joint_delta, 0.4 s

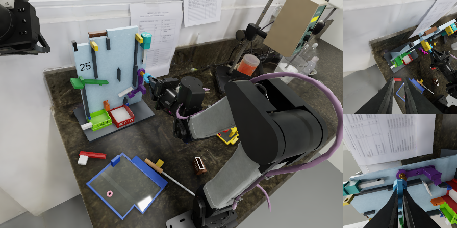R joints -5 91 25 59 -17 97, 415 -220 183, 97 20 -12, -15 14 -98, 6. L joints -19 98 113 -68 15 -9, 384 57 341, 46 -43 -78, -32 -90 30, 17. Camera -34 6 597, 54 -41 -74, -41 -89 20

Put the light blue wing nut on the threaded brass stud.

R501507502491502501494 L500500500500500500499
